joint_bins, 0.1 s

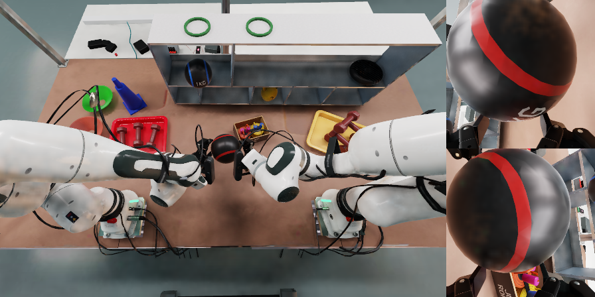R joints 26 -1 45 -147 -97 147 63, 237 -57 177, 68 33 -66, 70 -4 71, 68. L joints -38 -2 -35 -154 120 139 -80, 250 83 172, 73 -44 -53, -59 -1 -81, 68. Camera -46 20 935, 35 1 -94, 0 -100 -1

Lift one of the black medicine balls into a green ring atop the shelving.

127 123 125 128 133 134 120 196 129 125 130 131 127 133 132 197
